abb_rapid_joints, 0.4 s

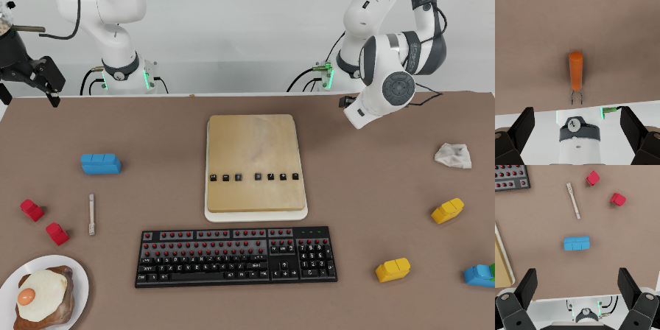R joints 0 -2 0 -92 -1 88 6, 537 -402 367, -4 -1 -100, -9 -100 1, 87. L joints 51 -15 -65 -144 -10 100 11, 266 363 61, -61 11 -79, -19 -98 1, 88. Camera 1059 -31 876, -58 4 -81, 4 100 2
T_ROB_R: MoveAbsJ [0.1,-2.0,0.0,-91.7,-0.7,88.3,5.6], vmax, fine, tool0;
T_ROB_R: g_MoveTo 87.4;
T_ROB_L: MoveAbsJ [50.6,-15.2,-64.6,-144.2,-10.2,99.6,11.2], vmax, fine, tool0;
T_ROB_L: g_MoveTo 87.8;

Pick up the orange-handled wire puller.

T_ROB_L: MoveAbsJ [50.7,-15.6,-64.7,-144.7,-10.2,100.1,11.2], vmax, fine, tool0;
